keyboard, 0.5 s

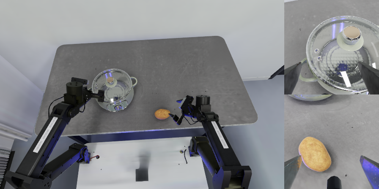R 164 815 356, -62 63 47, 56 -7 83, 88. L -267 695 411, 15 63 76, 98 2 -21, 88. Camera 929, -2 88 48, 100 2 0

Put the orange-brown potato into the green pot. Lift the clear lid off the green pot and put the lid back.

R> a11 f9 s5 k6 q12 l8 L> d34 r10 w34 k9 e4 j2
